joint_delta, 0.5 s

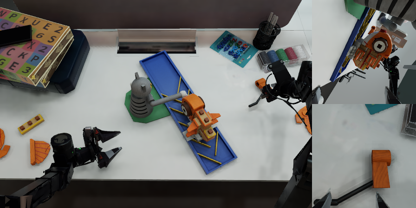R joints -19 120 101 -39 -26 -37, 515 -400 94, 55 26 -79, 42 -91 0, 45. L joints -2 85 24 33 56 -90, 307 150 94, 46 -84 -27, 50 -1 87, 66. Camera 5 1 938, 47 2 -88, 0 -100 -2

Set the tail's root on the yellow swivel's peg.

R476553531525476476501 L500500500500500500499
